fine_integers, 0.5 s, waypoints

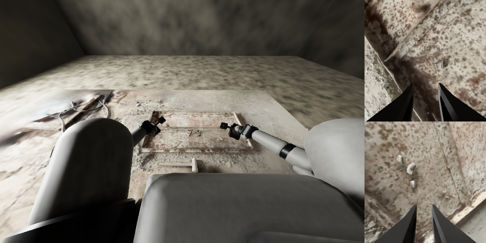R 535 -301 124, 44 0 -90, 82 -42 40, 20. L 561 269 128, 52 1 -85, -60 -70 -38, 31. Base. Camera 65 59 743, 69 1 -72, 1 -100 0
53525,-30087,12433,23994,15300,5468,1953,56102,26872,12753,-26138,10911,-7363,3108,0,0,0

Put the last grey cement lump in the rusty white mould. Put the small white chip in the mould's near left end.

52128,-30332,14328,23994,15300,5468,2212,54526,26747,14290,-26178,11030,-7203,3248,-46,-36,10
